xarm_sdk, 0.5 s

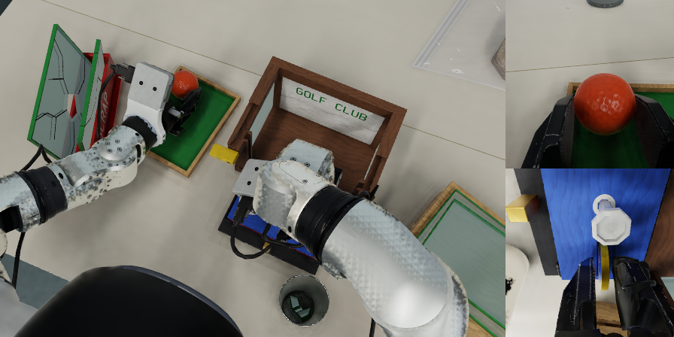R 283 -25 47, 1 -14 -99, 100 4 0, 16. L 392 236 30, 94 0 -34, 0 -100 1, 42. Camera 99 -34 681, 32 17 -93, 46 -89 0
right.set_servo_cartesian([283.3, -25.4, 46.7, 179.8, 8.0, 92.2])
right.set_gripper_position(161)
left.set_servo_cartesian([392.1, 236.0, 30.2, 179.0, -70.1, 1.2])
left.set_gripper_position(429)

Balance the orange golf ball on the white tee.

right.set_servo_cartesian([281.4, -26.1, 92.7, 179.5, 7.2, 91.9])
right.set_gripper_position(165)
left.set_servo_cartesian([376.1, 226.7, 89.3, 180.6, -68.5, -5.7])
left.set_gripper_position(322)
